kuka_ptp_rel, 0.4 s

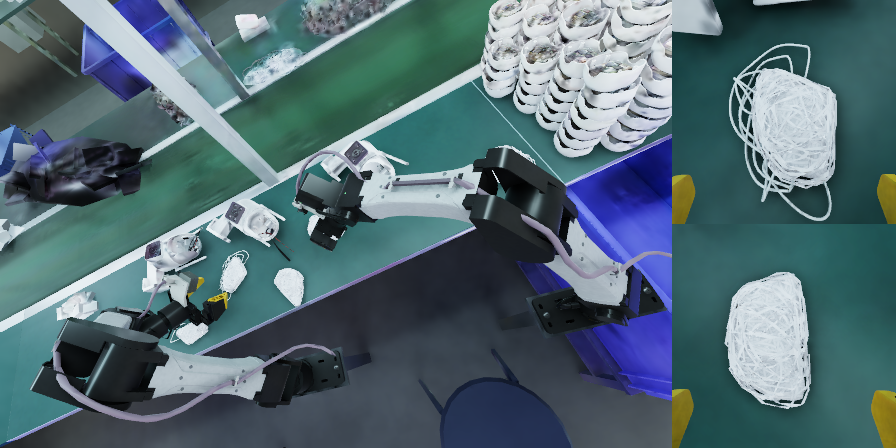R joints 55 130 104 -33 3 4, 328 144 75, 33 40 -86, 76 -65 0, 93. L joints 60 116 70 -56 47 105, 263 521 53, 56 -49 -67, -65 -76 0, 93. Camera 6 6 719, 43 18 -89, -22 -93 -29

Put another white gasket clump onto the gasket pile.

R: PTP_REL {A1 0.00, A2 -0.04, A3 -0.11, A4 0.16, A5 0.00, A6 0.02}
R: GRIP(93.7)
L: GRIP(94.0)
